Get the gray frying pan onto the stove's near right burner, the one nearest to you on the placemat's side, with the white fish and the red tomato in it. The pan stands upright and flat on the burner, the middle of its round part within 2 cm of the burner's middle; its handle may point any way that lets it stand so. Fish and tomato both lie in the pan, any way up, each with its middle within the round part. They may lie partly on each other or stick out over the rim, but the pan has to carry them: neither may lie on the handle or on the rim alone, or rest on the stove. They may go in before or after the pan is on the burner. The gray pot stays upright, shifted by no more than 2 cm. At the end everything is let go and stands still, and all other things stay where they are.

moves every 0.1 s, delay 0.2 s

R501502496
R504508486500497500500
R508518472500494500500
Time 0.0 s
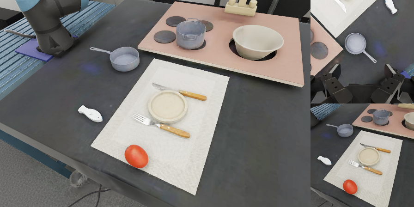C552 R458534392499600498408499460085

R511529458501490501500
R511540446501488501500
R508548437501485501500
R502556431501484500500
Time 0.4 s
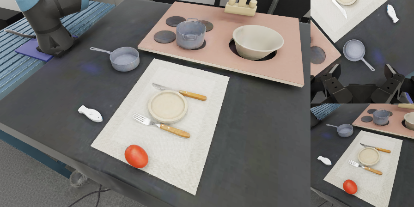C552 R461540381500600498412499452085

R496562429502483501500
R489566431502483501500
R483568435502482501500
R478567442501483500500
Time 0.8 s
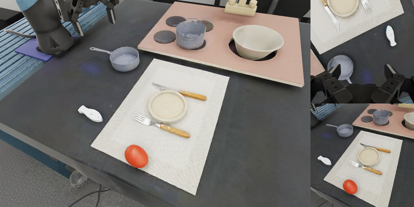C552 R462560356500600498424499435085

R475564450501484500500
R474558460501486500500
R476549469502488500500
R480538479502491500500
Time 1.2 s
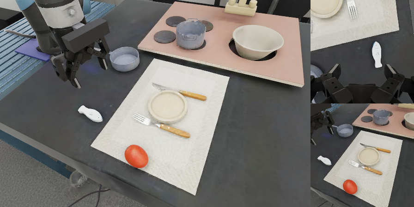C552 R454583335500600499439499421085

R487525489501495500500
R493512497
R498505501
R498502502
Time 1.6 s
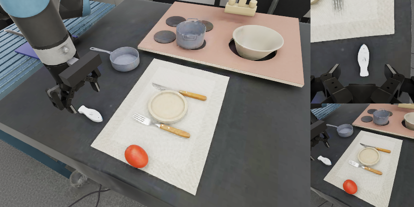C552 R448595327500600500448500415085

R499502502
R499502502
R499502502
R499502502
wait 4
R500506499500500500470
R500512499500500500470
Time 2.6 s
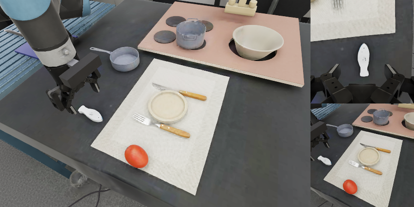C552 R448595327500600500448500415085

R500516498500500500471
R500517498500500500486
R500517498
R500512499
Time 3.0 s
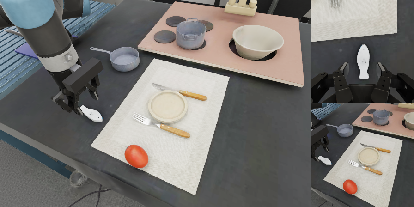C552 R448599327500600500448500415055

R500511499
R500512499
R500516500
R499512500
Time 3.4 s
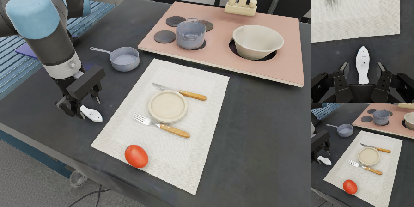C552 R448604326500600500448500415055

R499509500500500500495
R500507500500500500495
R500506500500500500491
R500504500
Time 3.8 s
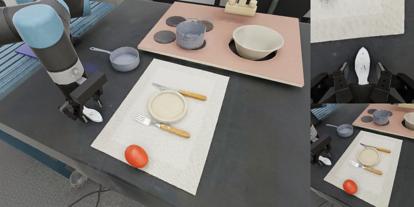C552 R448608326500600500448500415053

R500502500500500500491
R500501500500500500495
R500499500500500500488
R500498500500500500493
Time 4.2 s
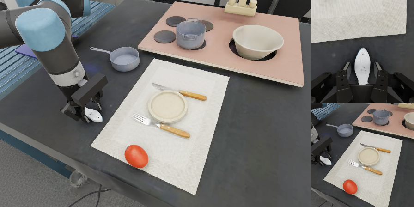C552 R448610327500600500447500415044

R500497500500500500484
R501497499500500500491
R501496499500500500466
R501496498499500500471
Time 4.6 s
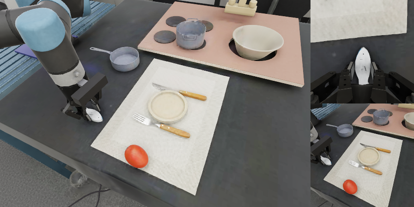C552 R448610327500600501447500415032

R500490499499500500471
R500485499499500500471
R501480499
R501481498
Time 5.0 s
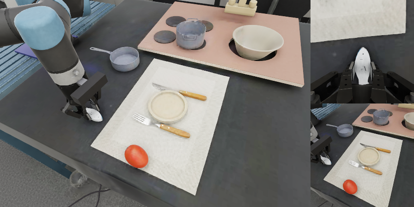C552 R448608327500600500447500415029

R501480498
R500485498
R501490498
R501496498
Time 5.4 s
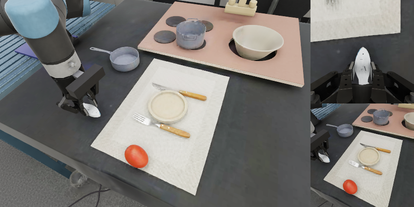C552 R448602327500600501447500415029

R501497498
R500497498
R500497498
R500498499
hold
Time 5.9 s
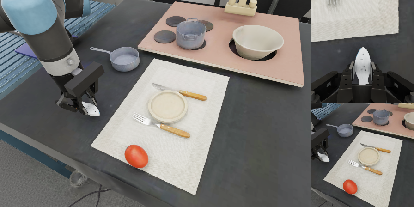C552 R448601327500600500447500415029

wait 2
R506498508500496500490
R522494531500485500490
R540489564500471500490
R550486595500459500490
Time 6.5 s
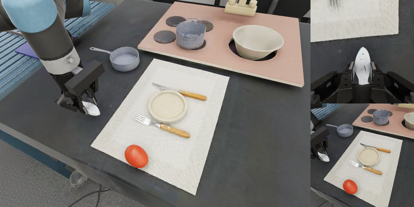C552 R449600328500600500450500413029

R547486614501452500490
R536489620501450500490
R522492613500452500490
R509495593500461500490
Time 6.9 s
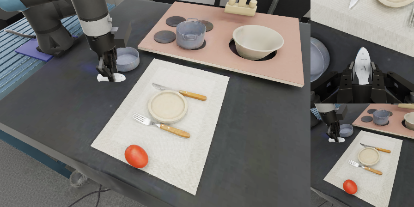C552 R466595361500600500498500400029

R502498562500474500490
R499500529501488500490
R499502508500497500490
R499502501
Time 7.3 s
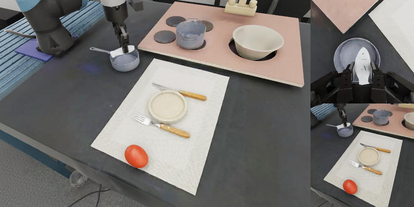C552 R470593390500600500541500409029

R500502502
R499502502
R499502502
hold
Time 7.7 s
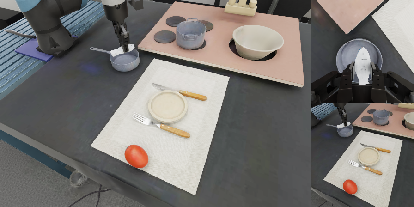C552 R470593391500600499543499410029

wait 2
R501506501
R501512501
R502517501
R501512501
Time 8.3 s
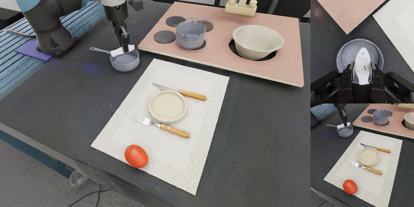C552 R470594392500600500543500410029

R501512501
R500513501
R500517500
R500516500
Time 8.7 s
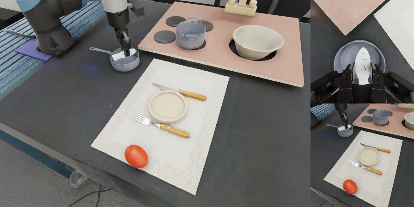C552 R470599392500600500543500410029

R500515500
R500512500
R500510500
R500507500
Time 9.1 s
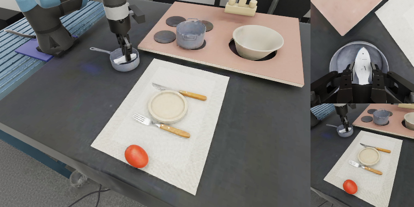C552 R470605392500600500543500410029

R499505501
R500502501501500500514
R500501500
R500501500500500500509
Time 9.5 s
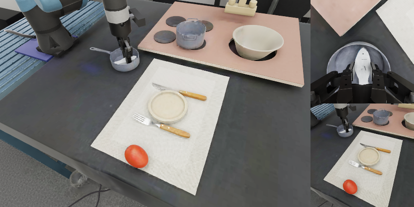C552 R470607392500600500543500410029

hold
R500499500
R500498499
R500492499
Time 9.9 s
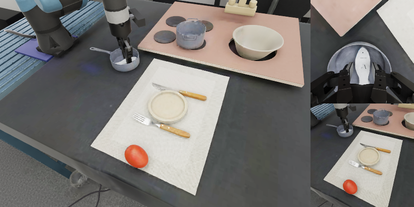C552 R470607392500600500543500410038

R500486499
R501482499
R501482499
R501485499500500500506
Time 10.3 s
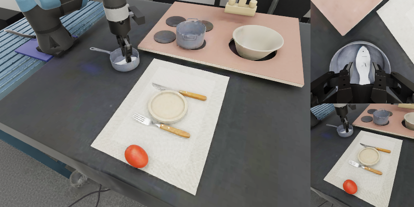C552 R470604392500600500543500410038

R501488499500500500506
R501492499500500500540
R501492499499500499534
R501494499499500499534
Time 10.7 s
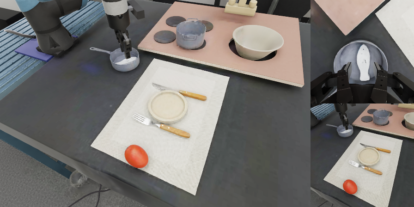C552 R470600392499600501543501410044

R501496499500500500520
R501499499500500500507
hold
hold
